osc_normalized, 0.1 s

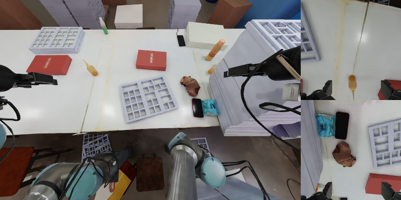R 374 -352 1159, 48 -3 -88, 2 100 -2, 87. L 389 416 1117, 43 9 -90, -13 99 4, 88. Camera 167 7 1436, 38 -5 -92, -6 -100 3

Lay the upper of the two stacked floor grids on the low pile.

[0.000, 0.000, 0.000, 0.000, 0.000, 0.000, -1.00, -0.026, 0.095, -0.061, 0.003, 0.021, 0.037, -1.00]
